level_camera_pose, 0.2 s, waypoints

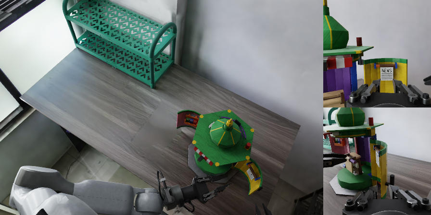R 339 947 172, -8 32 95, 100 1 8, 25. L 230 919 254, 95 4 31, 31 3 -95, 27. Camera 1073, 0 86 52, 100 0 0
R585737293492532595600501508025 L557730313595504531531503405027

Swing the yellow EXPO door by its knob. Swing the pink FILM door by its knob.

R591737297486534593599500515026 L548730311597509524524508403026
